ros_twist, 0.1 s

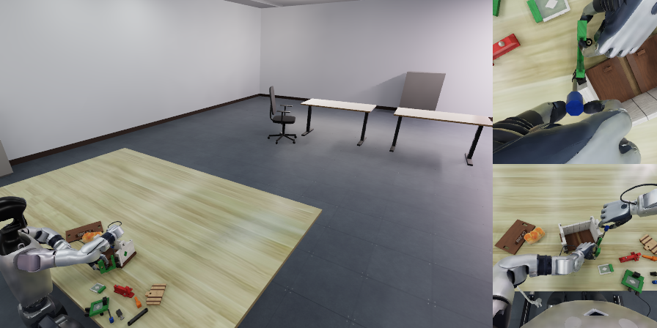R 322 -99 170, -3 -2 -100, 22 97 -3, 14, tips -6 81 132, -3 109 131, -11 81 87, -26 81 86, -39 85 77. L 251 -73 50, -17 -68 -71, 97 -24 -1, 23, tips 3 79 133, 2 116 134, 12 82 88, 27 82 88, 40 85 79. Camera -206 -1270 1109, 76 50 -41, 55 -84 0

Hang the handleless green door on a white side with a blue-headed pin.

right_twist: {linear: {x: 0.002, y: 0.021, z: -0.022}, angular: {x: 0.01, y: 0.00, z: 0.03}}
right_gripper: {position: 0.000}
right_thumb: {thumb_x: 0.000, thumb_y: 0.000, thumb_z: 0.000}
right_index: {index_x: 0.000, index_y: 0.000, index_z: 0.000}
right_middle: {middle_x: 0.000, middle_y: 0.000, middle_z: 0.000}
right_ring: {ring_x: 0.000, ring_y: 0.000, ring_z: 0.000}
right_little: {little_x: 0.000, little_y: 0.000, little_z: 0.000}
left_twist: {linear: {x: 0.000, y: 0.000, z: 0.000}, angular: {x: 0.00, y: 0.00, z: 0.00}}
left_gripper: {position: 0.000}
left_thumb: {thumb_x: 0.000, thumb_y: 0.000, thumb_z: 0.000}
left_index: {index_x: 0.000, index_y: 0.000, index_z: 0.000}
left_middle: {middle_x: 0.000, middle_y: 0.000, middle_z: 0.000}
left_ring: {ring_x: 0.000, ring_y: 0.000, ring_z: 0.000}
left_little: {little_x: 0.000, little_y: 0.000, little_z: 0.000}
